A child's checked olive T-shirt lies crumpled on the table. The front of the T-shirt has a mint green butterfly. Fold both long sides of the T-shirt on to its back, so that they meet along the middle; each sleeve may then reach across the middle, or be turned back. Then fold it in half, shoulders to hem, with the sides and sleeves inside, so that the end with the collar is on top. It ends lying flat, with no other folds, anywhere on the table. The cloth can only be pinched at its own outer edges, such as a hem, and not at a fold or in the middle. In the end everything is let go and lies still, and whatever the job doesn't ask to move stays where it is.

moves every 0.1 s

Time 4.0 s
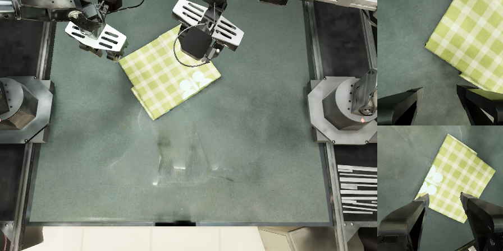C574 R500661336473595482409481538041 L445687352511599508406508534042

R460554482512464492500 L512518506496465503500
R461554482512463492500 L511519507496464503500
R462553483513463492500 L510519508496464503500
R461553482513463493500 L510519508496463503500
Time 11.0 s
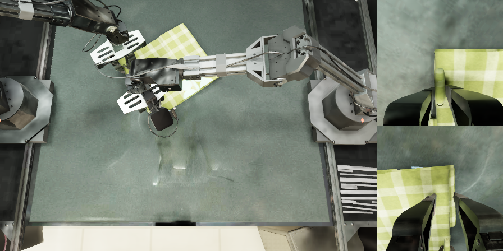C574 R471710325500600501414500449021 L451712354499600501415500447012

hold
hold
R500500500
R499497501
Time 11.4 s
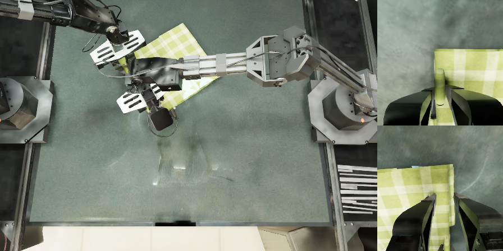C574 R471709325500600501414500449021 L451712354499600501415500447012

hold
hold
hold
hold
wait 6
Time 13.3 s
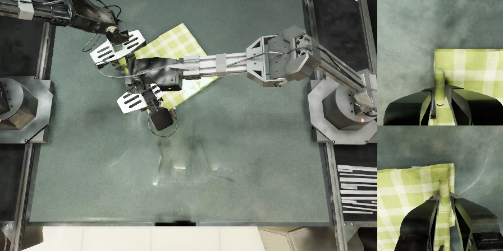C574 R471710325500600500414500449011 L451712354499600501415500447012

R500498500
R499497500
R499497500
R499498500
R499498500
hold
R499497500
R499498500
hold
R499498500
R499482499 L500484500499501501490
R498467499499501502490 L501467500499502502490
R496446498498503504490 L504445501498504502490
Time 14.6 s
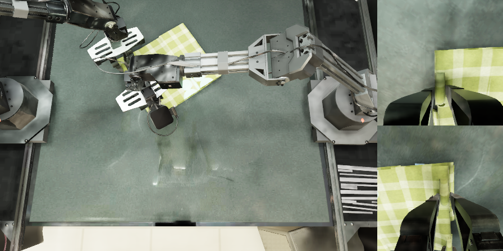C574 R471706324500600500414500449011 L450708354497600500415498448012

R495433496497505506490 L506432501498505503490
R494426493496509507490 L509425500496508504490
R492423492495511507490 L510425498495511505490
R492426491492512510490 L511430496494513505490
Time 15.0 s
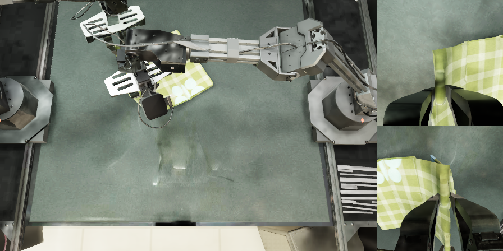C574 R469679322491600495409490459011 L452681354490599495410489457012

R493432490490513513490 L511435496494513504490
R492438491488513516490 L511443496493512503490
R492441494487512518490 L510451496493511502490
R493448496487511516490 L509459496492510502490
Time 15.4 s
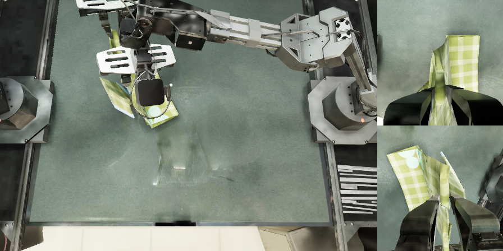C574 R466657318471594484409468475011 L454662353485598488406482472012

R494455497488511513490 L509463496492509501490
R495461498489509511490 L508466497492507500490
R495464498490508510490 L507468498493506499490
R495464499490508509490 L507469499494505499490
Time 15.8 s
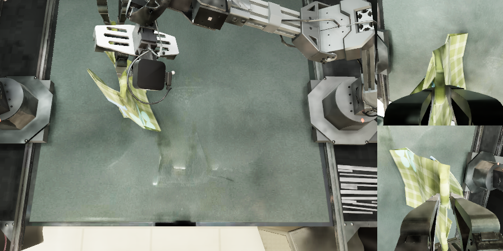C574 R465642317457587477412454489011 L456650351483597481404479483012

R495464500491508509490 L505469500494504498490
R495464500492506509490 L504471501495503498490
R496465500493505509490 L504474501495502498490
R496478502495504505490 L503483501497502499490
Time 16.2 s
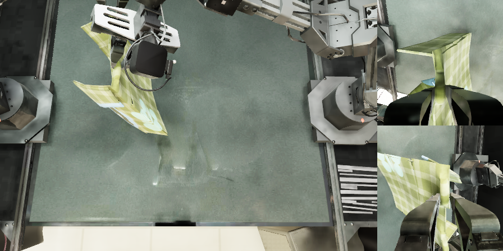C574 R464631316448581473416445499011 L457641350483595476403480488012

R497489502497503503490 L502491501
R498497501 L502497502
R498499502 L502498502
R498501502 L502499502
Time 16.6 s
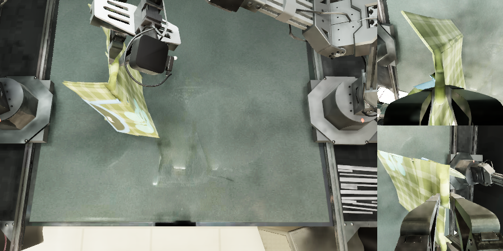C574 R464629316446579472418443500011 L457640350483595475403480489012

R498503502 L501499502
R498503502 L500499502
R498502502
R499503500
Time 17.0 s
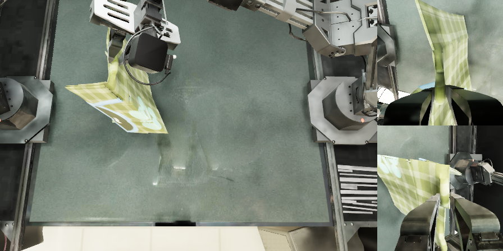C574 R464628317445579472418443501011 L457639351483595475403480489012

R499503500
hold
R499503500
R500502500
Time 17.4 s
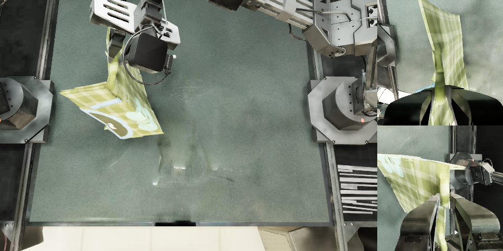C574 R463628317445579472418443502011 L457639351483595475403480489012

R499503500
R499503500
hold
hold
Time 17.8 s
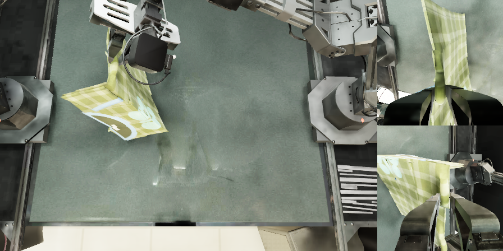C574 R463628317445579472418443502011 L457639351483595475403480489012

R500502500
hold
hold
hold
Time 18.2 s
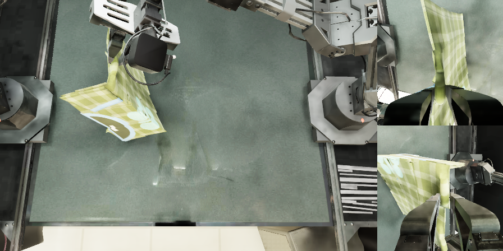C574 R463629317445579472418443502011 L457640351483595475403480489012

hold
hold
hold
hold
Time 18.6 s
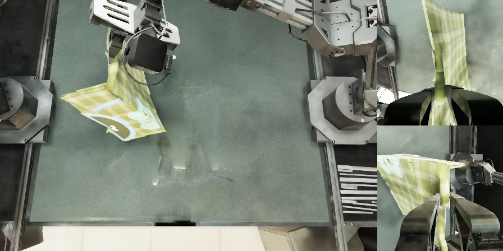C574 R463629317445579472417444502011 L458639351483595475403480489012

hold
hold
hold
hold
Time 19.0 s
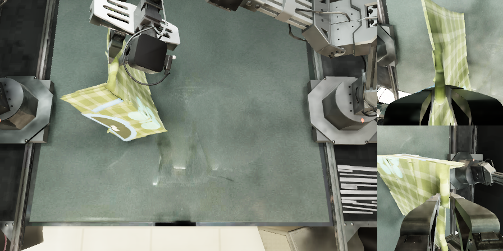C574 R463629317445579472417444502011 L458639351483595475403480489012

hold
hold
hold
hold
hold
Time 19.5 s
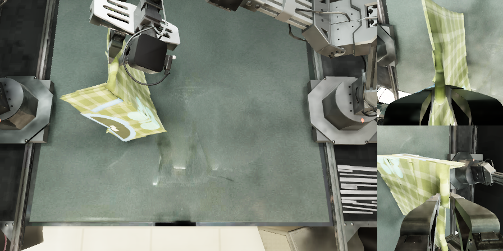C574 R463629317445579472417444502011 L458639351483595475403480489012

hold
hold
hold
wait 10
R507504501505499497490 L507498502505499499490
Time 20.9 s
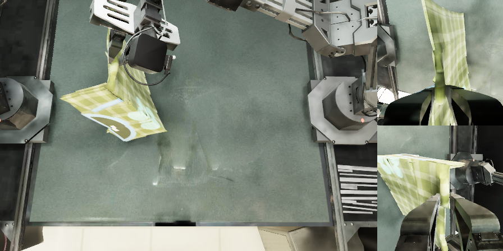C574 R464629317446579473417444501011 L458639351483596476403480488012

R515506501510498494490 L515495504510499498490
R525509504515498491490 L524493507514499497490
R532506503517497490490 L531492506516500495490
R539508508517497488490 L537498510515500493490
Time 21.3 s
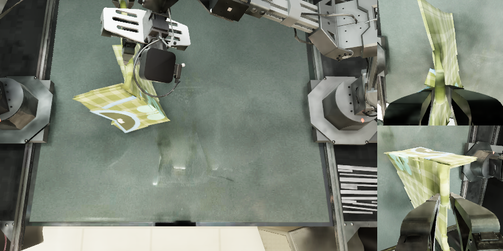C574 R471634319457589486411455491010 L466638355488599491402487484012

R544513514515498485490 L540504515514499491490
R544519520510499486490 L542515518509500494490
R544523521506500487490 L540522520504500499490
R544525519503500494490 L541528515502500497490
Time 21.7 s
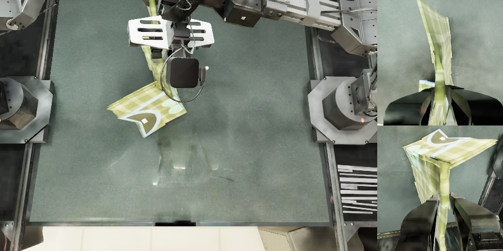C574 R484641324471596495406471485010 L479642360494600500402494483012

R544527518 L541529512502500493490
R543528513501500503490 L542529509503500490490
R542530510500500503490 L542530507502500489490
R535528506 L536527504502500490490
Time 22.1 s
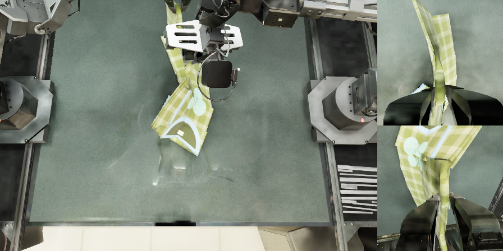C574 R500653329470595496406470485010 L494656365504600502402504483012

R529527506500501502490 L530523502502501491490
R518518503 L517513500501500495490
R508508503 L507507497
R504503502 L502501496
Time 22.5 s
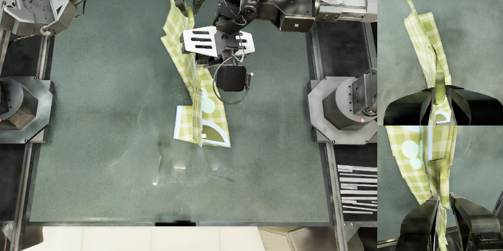C574 R505658329469595496406468486010 L500660366510599503402510483012

R502502502 L501501495
R502502502 L500499495
R502502502 L501499495
R501502501 L500498496
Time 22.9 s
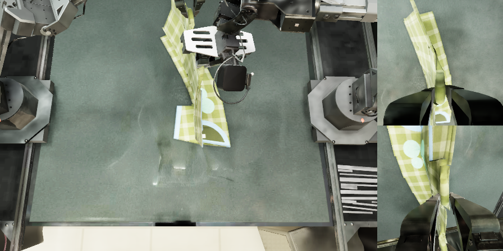C574 R506658330469595496406469486010 L500661366509600503402510482012

L500497496
L500496497
L500496498
L500496500
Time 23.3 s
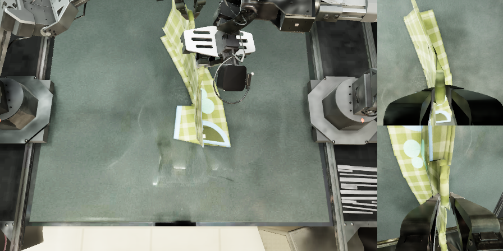C574 R506658330469595496406469486010 L500661365509600503402509483012

L500496500
L500497501
L499497501
L500498501
hold
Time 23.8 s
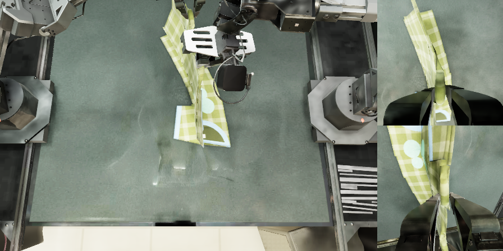C574 R506658330469595496406469486010 L500660365510599503402510483012

hold
hold
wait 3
R492489497500500495490 L490490498500500501490
R483481495501500489490 L481480495500500502490
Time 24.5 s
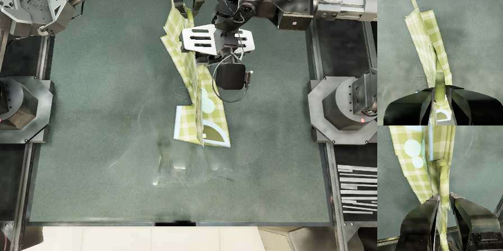C574 R505656330472596496405472486010 L499659365509600503402510483012

R471474491502500489490 L471473493499500507490
R466473487502499491490 L465472491498500512490
R462474484501499496490 L462475489497501514490
R460477484 L462476489498501513490
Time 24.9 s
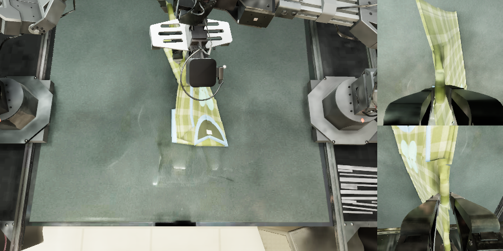C574 R494647327482598498403482485010 L487650362496600500402496482012

R458480483500500502490 L460480487499501509490
R457482482499500504490 L458481485500501505490
R455486482498499510490 L457487484499501509490
R454487481497499517490 L456493485498500513490
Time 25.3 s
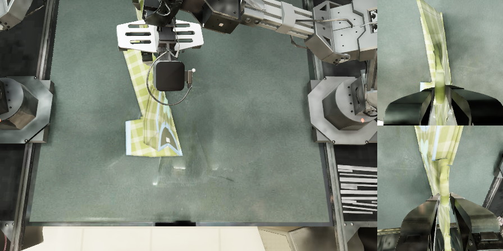C574 R479643323476597497404476485010 L472642357487599500402487482012

R454489481497500520490 L456498485498501512490
R453490480496500521490 L457499486499500507490
R459491482497500518490 L463500487499501503490
R465493484497500514490 L469502490
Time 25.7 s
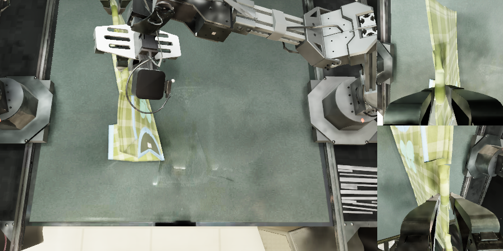C574 R465641319456590494411455486010 L457640353481598499403481483012

R479494488498500509490 L482505494
R490495491499500505490 L492506498
R496495494 L498508500
R498496494 L500507500
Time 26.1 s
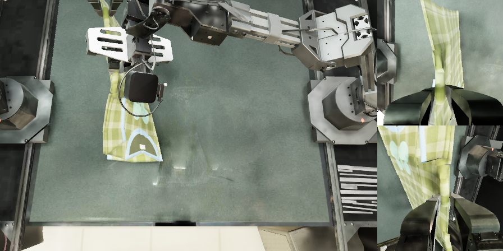C574 R461640318452587494414451487010 L454639352481598499403481483012

R498496494 L500507500
R498496494 L500506500
R499496495 L501506501
R499497497 L501505501
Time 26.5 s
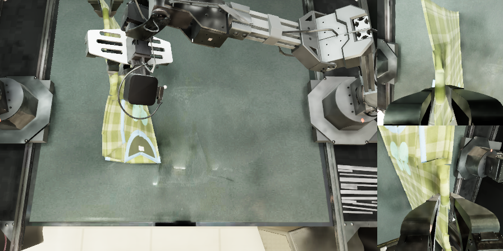C574 R461640317451587493414451487010 L454640352481598498403481483012

R499497499 L501505500
R500498500 L500503501
R500500500
hold
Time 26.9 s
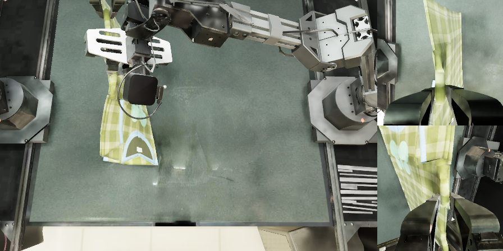C574 R461639316450587493414450487010 L454641352480598498403480484012

hold
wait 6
R512501502501500494490 L511500501
R523501503502500489490 L522500504
R533501505502500484490 L534500506501499497490
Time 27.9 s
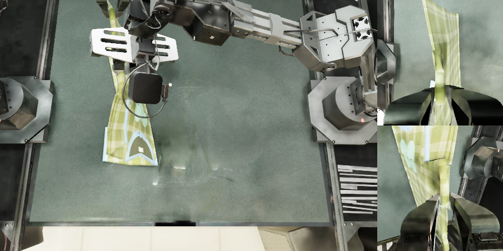C574 R466640317458591494410458486010 L459642353478598498404478484012

R539503506503500480490 L541499505502500493490
R546508508503500482490 L549504505502500492490
R551513510503500485490 L554508505501500492490
R553520510502500492490 L553520505501500493490
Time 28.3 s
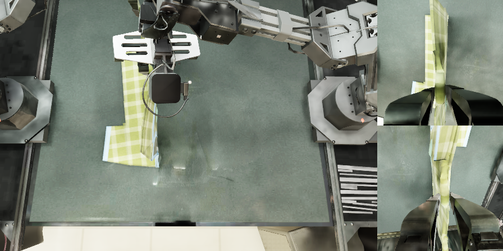C574 R481645319478598497403478486010 L475646356484599499403484484012

R551526510 L550528505501500494490
R547535511 L548533504501500493490
R546539513500500499490 L547535504501500492490
R544543512500500498490 L544537504502499490490
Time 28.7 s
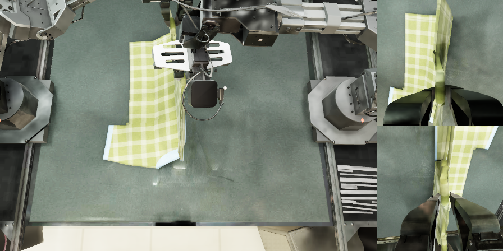C574 R497656321480598498403480485010 L491660358490599500402490483012

R541546511500500497490 L542539503502499490490
R540548510501500495490 L542539503502500490490
R540548510501499494490 L541542502501500491490
R535550509501499493490 L535541501501500493490
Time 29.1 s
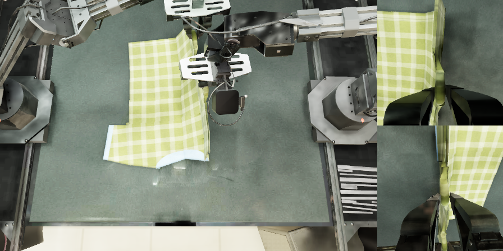C574 R510673323485599498402485485010 L504678361498600501401498483012

R528552509501500491490 L529541501501500495490
R518547506502500491490 L520533499501500496490
R512543506502500491490 L513526498501500496490
R508530504501500493490 L507512497
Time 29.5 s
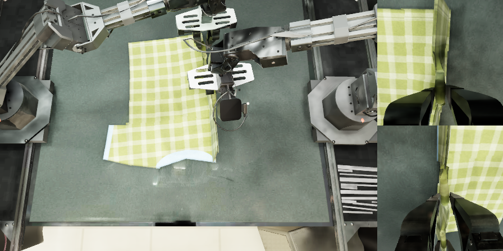C574 R515686325493600500401493485010 L509691362500600502401500483012

R506517503500500495490 L504503496
R505510502500500497490 L504495496
R505509503500500497490 L503494497
R505508503 L503494496
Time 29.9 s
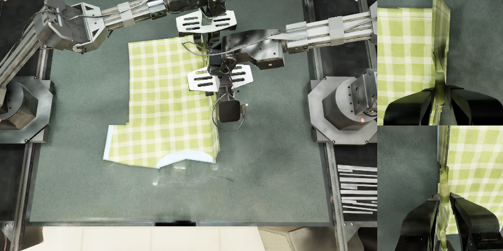C574 R516687325494600500401494485010 L509693362500600502401500483012

R505508502 L503493497
R505506502 L502494496
R502503502 L502493498
R502502502 L501493499
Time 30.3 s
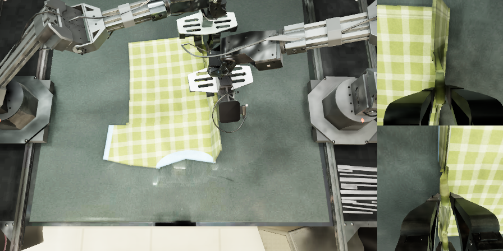C574 R517689325496600500401496485010 L510693361500600502401501483012

L501493501
L501494501
L501495500
L501497500
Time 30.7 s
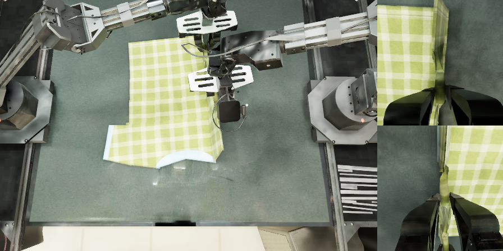C574 R517689325496600500401496485010 L510692360501600502401502483012

L501498501
hold
hold
hold
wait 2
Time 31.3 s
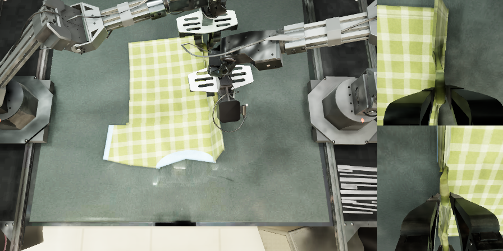C574 R517689325496600500401496485010 L510692361502600502401502483012

hold
hold
hold
R487501498500500498490 L487502498499500501490
R474502496501500497490 L474503495499500502490
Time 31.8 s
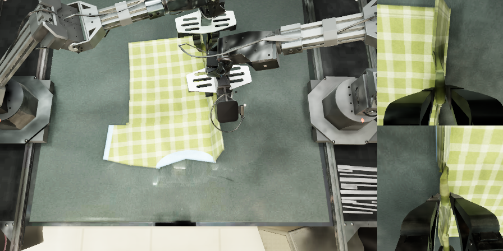C574 R515690325498600500401498485010 L508691360501600501401502483012

R463506494 L464508495
R460510491 L459515495
R462518490 L461526496
R464523492 L463533497
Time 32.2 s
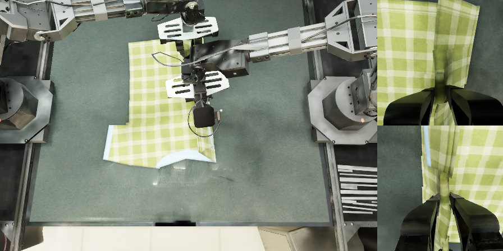C574 R503696324501600501401501485010 L497695357502600501401502483012

R469528493 L467539499
R473531493 L471543500
R481529495 L479540501
R485524495 L483537502
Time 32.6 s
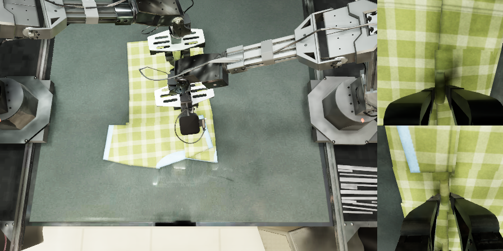C574 R496708323501600501401501485010 L490706356502600502402503483012

R490512495 L488525502
R493503495 L489519503500500504490
R494496496 L490515502499500504490
R494495495 L489515502499500504490
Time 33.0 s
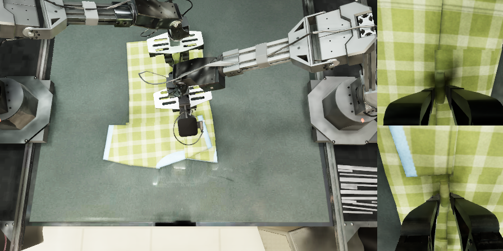C574 R496711323501600501401501485010 L490708356503600502401504483012

R495495496 L490514502499500504490
R496496497 L490514501499500504490
R497497498 L492512502499500503490
R498498499 L495508502
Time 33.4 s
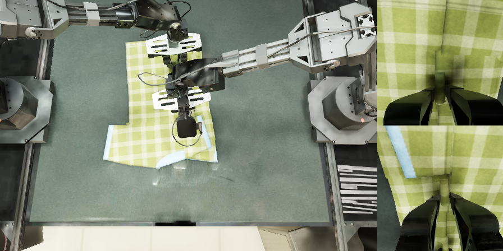C574 R495710322500600501401500485010 L488711356501600501401501483012

R499497499 L497504501
L498502500
hold
hold
